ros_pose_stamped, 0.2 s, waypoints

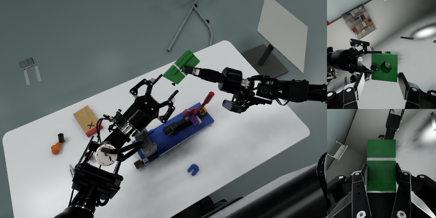R 464 -81 306, 59 79 19, -58 24 78, 51. L 449 -8 295, 34 -92 20, 80 39 46, 64. Camera 136 167 847, 40 -20 -89, -45 -89 0
right_pose: {position: {x: 0.4637, y: -0.0808, z: 0.3059}, orientation: {x: -0.003, y: 0.636, z: 0.615, w: 0.465}}
right_gripper: {position: 0.0514}
left_pose: {position: {x: 0.4487, y: -0.0078, z: 0.2949}, orientation: {x: 0.477, y: 0.416, z: -0.276, w: 0.724}}
left_gripper: {position: 0.0636}

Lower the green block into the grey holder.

right_pose: {position: {x: 0.4634, y: -0.0806, z: 0.3061}, orientation: {x: -0.003, y: 0.636, z: 0.615, w: 0.465}}
right_gripper: {position: 0.0115}
left_pose: {position: {x: 0.4527, y: -0.0170, z: 0.3019}, orientation: {x: 0.475, y: 0.415, z: -0.280, w: 0.724}}
left_gripper: {position: 0.0629}
